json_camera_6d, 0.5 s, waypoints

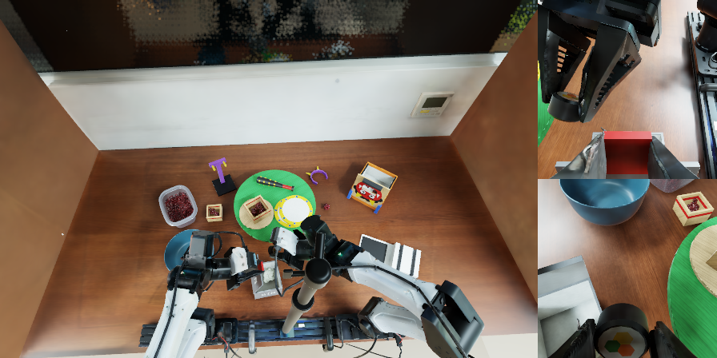R 19 219 881, -77 15 62, 23 -84 50, 30. L -29 253 826, 89 9 45, 19 81 -55, 26. Camera 1012, -2 -55 -83
{"right": {"position": [0.019, 0.219, 0.881], "rotation": [-0.596, -0.524, -0.608, 0.232, -0.837, 0.495], "gripper": 0.030}, "left": {"position": [-0.029, 0.253, 0.826], "rotation": [0.421, -0.574, -0.703, 0.194, 0.814, -0.548], "gripper": 0.026}}

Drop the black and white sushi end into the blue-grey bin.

{"right": {"position": [0.011, 0.288, 0.897], "rotation": [-0.536, -0.504, -0.677, 0.068, -0.825, 0.561], "gripper": 0.027}, "left": {"position": [-0.029, 0.253, 0.826], "rotation": [0.421, -0.575, -0.702, 0.194, 0.813, -0.549], "gripper": 0.023}}
